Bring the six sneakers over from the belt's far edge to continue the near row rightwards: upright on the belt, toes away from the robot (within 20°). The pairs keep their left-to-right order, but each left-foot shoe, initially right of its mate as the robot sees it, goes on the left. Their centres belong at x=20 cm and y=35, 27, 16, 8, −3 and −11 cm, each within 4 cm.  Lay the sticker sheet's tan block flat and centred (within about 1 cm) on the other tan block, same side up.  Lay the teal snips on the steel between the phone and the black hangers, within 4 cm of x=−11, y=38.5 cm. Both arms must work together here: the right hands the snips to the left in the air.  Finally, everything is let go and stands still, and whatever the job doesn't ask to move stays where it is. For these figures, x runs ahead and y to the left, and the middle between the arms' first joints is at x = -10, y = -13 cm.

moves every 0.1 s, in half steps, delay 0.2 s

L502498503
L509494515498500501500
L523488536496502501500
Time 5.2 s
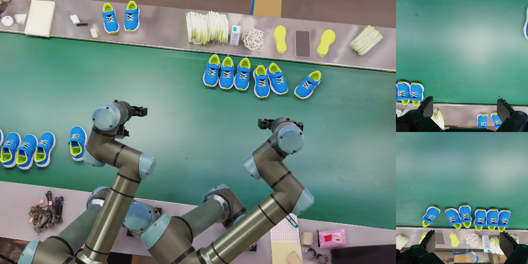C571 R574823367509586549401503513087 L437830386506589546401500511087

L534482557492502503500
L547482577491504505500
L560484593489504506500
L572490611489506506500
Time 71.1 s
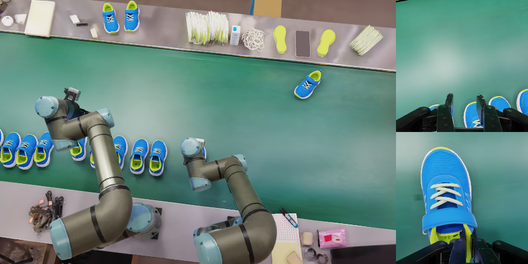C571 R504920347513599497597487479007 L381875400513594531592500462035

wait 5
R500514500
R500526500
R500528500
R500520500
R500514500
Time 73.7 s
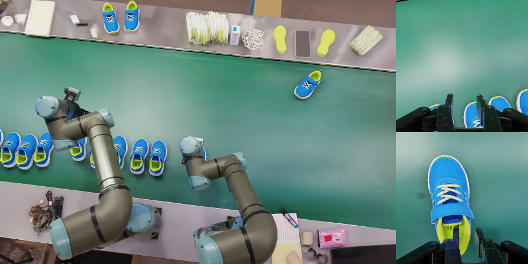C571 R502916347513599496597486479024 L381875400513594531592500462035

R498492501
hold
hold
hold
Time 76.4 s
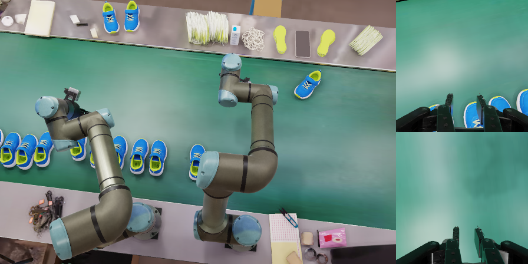C571 R542900428503600496462497407024 L381875400513594531592500462035

R630510592503582500500
R634512584503582500500
R637514575504580502500
R638516567502578503500
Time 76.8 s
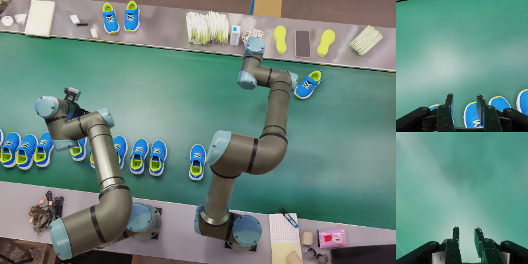C571 R566901445500600497421499439024 L381875400513594531592500462035

R640518559501576502500
R638520550501574502500
R636522541501572502500
R633522534502568503500
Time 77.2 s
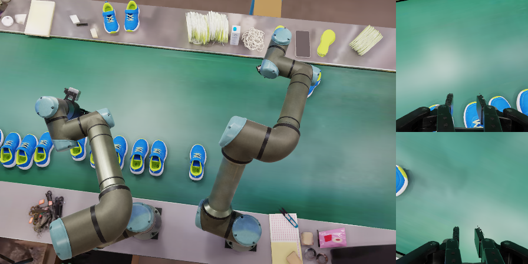C571 R588903456498600499403498478024 L381875400513594531592500462035

R628524527501564502500
R620524521501562502500
R612524514500558503500
R606522509501554504500
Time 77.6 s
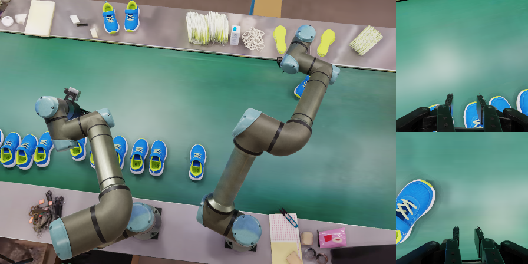C571 R614908462497600501403497525024 L381875400513594531592500462035

R596520506500548503500
R585520502501542502500
R573518499501536502500
R563516496501530502500
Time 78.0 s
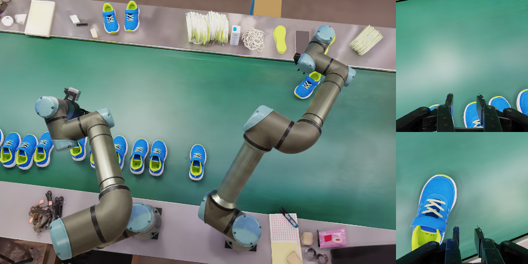C571 R632911464496600503416495554024 L381875400513594531592500462035

R550514499498524501500
R536512497498518501500
R522508498500512500500
R510504497
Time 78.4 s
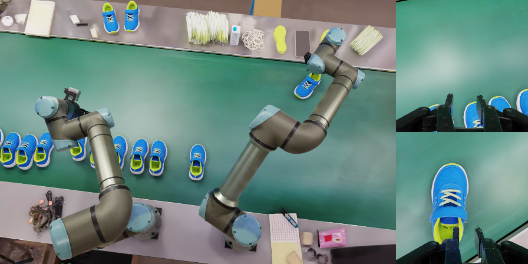C571 R642913464496600503426495567024 L381875400513594531592500462035

R502504499
hold
hold
hold
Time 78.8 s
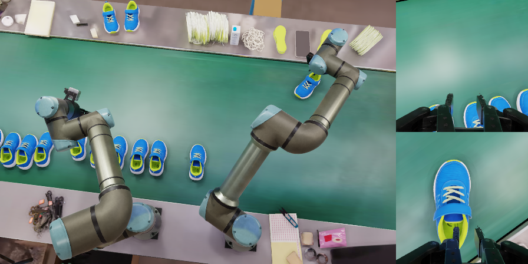C571 R643914464496600504428495569024 L381875400513594531592500462035

hold
R504510502
R505522504
R506532505
R502526503
R500520500
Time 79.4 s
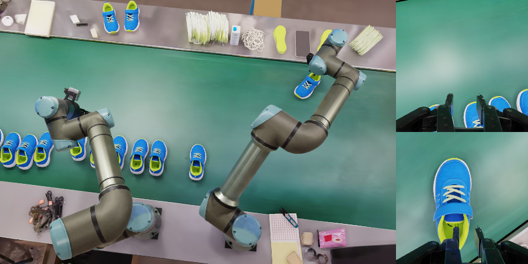C571 R644916464497600504428495569024 L381875400513594531592500462035

R500516500
R500518500
R500518500
R497518500
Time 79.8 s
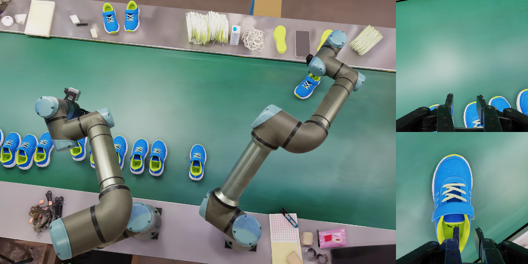C571 R644919464497600504428495569024 L381875400513594531592500462035

R497518500
R497526500
R498530501
R497534500
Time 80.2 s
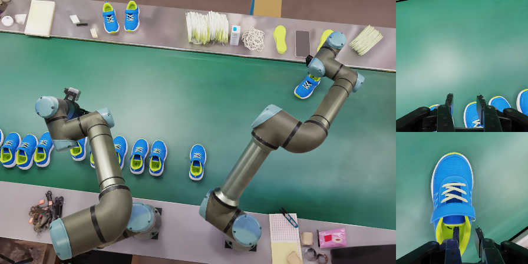C571 R644921464497600504428495569024 L381875400513594531592500462035

R497528500
R496526501
R497518502498500501476
R496512501498500501476
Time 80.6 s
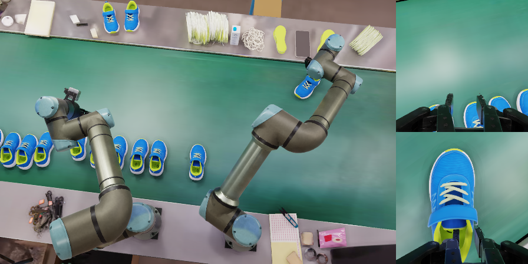C571 R644925464497600504428495569024 L381875400513594531592500462035

R498504501498500501477
R498504501500500500492
R498490501500500500492
R497480500500500500492
